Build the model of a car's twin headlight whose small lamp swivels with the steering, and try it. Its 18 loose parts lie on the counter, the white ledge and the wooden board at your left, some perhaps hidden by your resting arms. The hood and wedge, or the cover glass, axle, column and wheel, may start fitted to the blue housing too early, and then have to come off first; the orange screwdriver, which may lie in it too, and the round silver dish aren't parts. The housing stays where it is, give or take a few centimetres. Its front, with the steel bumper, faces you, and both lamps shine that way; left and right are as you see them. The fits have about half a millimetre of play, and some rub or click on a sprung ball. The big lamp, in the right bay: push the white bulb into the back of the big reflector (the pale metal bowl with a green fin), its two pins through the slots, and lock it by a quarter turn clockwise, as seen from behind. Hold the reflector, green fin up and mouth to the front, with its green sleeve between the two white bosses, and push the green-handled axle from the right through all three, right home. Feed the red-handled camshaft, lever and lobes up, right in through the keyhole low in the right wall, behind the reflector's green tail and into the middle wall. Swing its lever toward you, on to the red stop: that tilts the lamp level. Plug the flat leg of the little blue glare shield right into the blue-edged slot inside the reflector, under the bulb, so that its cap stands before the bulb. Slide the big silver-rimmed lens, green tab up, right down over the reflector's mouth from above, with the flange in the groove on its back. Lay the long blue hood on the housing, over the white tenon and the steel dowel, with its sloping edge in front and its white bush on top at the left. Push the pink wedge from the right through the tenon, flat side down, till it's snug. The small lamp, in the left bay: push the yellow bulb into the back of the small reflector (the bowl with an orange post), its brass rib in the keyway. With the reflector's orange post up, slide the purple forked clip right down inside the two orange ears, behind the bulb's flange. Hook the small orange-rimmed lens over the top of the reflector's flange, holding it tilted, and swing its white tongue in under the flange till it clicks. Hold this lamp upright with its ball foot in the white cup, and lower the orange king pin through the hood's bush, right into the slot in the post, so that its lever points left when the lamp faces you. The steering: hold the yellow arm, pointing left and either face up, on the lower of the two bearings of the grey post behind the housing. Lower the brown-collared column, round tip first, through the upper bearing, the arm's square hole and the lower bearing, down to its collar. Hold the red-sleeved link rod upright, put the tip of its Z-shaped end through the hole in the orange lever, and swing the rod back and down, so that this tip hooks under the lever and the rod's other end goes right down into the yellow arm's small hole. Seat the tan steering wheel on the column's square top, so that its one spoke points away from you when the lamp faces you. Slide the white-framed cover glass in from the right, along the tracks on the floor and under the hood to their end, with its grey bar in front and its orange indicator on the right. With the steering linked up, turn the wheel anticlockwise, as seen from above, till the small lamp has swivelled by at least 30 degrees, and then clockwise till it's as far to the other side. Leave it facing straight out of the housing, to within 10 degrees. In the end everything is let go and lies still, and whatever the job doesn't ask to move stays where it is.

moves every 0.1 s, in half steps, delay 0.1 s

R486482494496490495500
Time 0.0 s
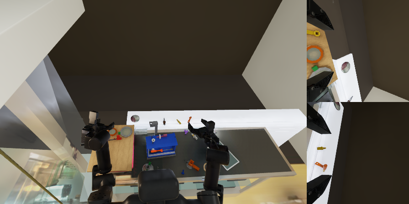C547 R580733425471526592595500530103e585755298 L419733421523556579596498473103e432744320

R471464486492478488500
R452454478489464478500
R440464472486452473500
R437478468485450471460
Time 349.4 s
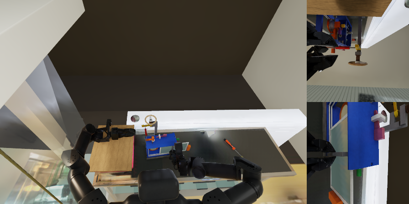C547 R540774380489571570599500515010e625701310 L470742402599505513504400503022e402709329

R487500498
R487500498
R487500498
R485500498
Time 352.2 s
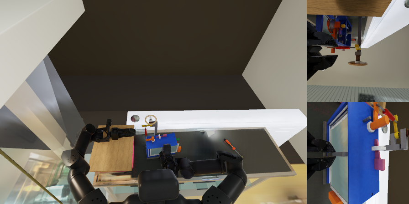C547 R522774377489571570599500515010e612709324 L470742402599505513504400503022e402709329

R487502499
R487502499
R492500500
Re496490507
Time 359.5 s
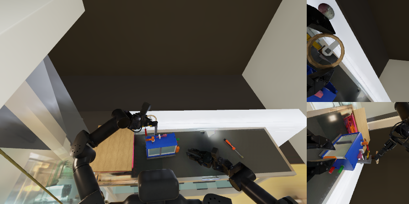C547 R563749368423535553557500582022e634688261 L501734425541571558582500443088e413692339

L499502502500466500490
L498502501500466500490
L498502501500468500490
L498500499500468500490
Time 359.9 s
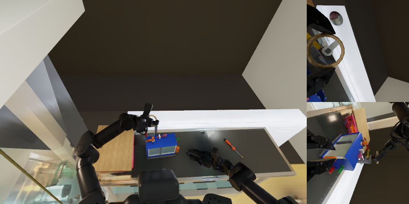C547 R563749368423535553557500582022e634688261 L500734426524571566594501465088e417696340

L498502499499468498490
L498502499499468498490
L498502499500468500490
L498502499498468501490
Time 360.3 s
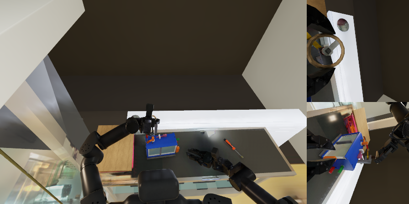C547 R563749368423535553557500582022e634688261 L499734426508571570599500489088e422700342

L498502499498466501490
L499500498500480500490
Le503492503
Le496488501
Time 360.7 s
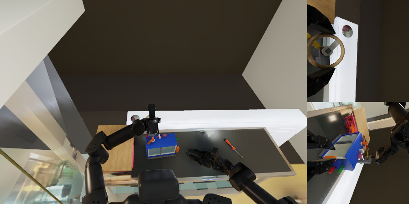C547 R563749368423535553557500582022e634688261 L498734426495571570600500507088e427702343

hold
hold
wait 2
L504502501500516500490
L507502502500530500490
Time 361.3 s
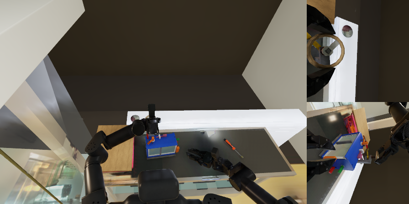C547 R563749368423535553557500582022e634688261 L498734426496571570600500505088e426701343

L504502501498534501490
L504502501498534501490
L504500499500534500490
L504500499500534500490
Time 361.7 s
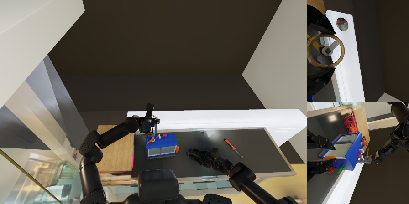C547 R563749368423535553557500582022e634688261 L500734426513571569598501480088e420697341

L504500499500534500490
L504500499500534500490
L504500499500536500490
L504500499500536500490
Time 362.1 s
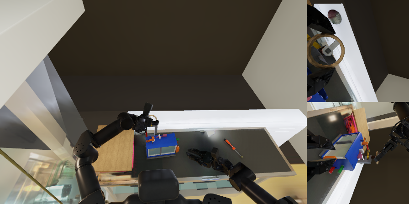C547 R563749368423535553557500582022e634688261 L501734426531571563590500455088e415693340

L503500497500534500490
L503502497501532502490
L503502497501534502490
L505500496500534500490
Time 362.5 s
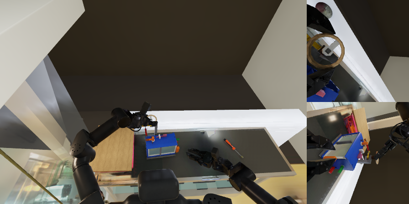C547 R563749368423535553557500582022e634688261 L502734425546571553575501434088e413690339

L503500495498534501490
L503502495499534502490
L503502495501534502490
L503500495500534500490
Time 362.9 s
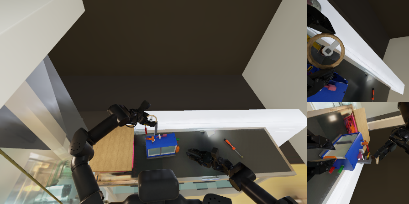C547 R563749368423535553557500582022e634688261 L503734424559571539555501417088e412686339

L503502495500534500490
L503502495501534502490
L503502495501534502490
L503502495501534502490e524508512
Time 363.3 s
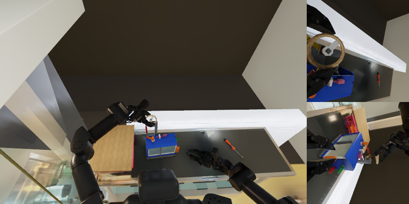C547 R563749368423535553557500582022e634688261 L503734423567571523532501405088e414684339

L502502499500520500490e517510508
hold
hold
hold
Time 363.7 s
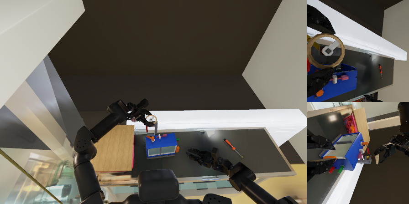C547 R563749368423535553557500582022e634688261 L504734423569571515520501402088e416685340

hold
L501500502500484500490
L499500502500470500490
L498500501500466500490
L498500501500466500490
